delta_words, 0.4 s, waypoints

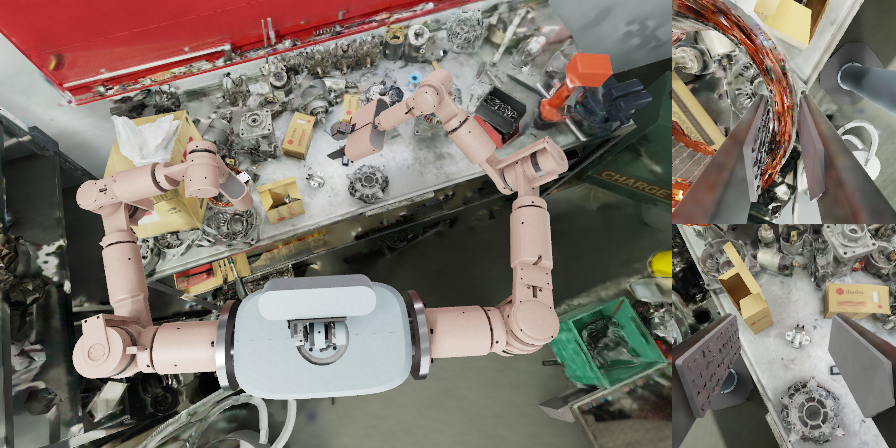R 0 915 563, -62 78 12, 20 1 98, 56. L -280 978 424, -2 100 9, 72 8 -69, 18. Camera 1253, 0 94 34, 100 0 0

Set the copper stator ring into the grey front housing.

R right 1 down 5 near 1 tipaway 0 open 1 L left 8 down 138 near 9 tipaway 1 ccw 22 tipright 2 close 18
